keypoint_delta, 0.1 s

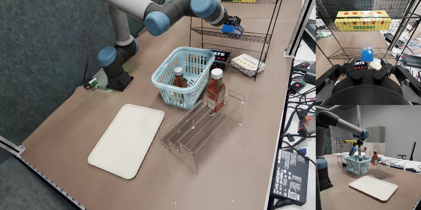R 234 413 829, 47 61 64, 81 0 -59, 85. Camera 724, -15 73 67, 98 20 0

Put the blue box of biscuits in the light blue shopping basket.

R522534542501501503506501494
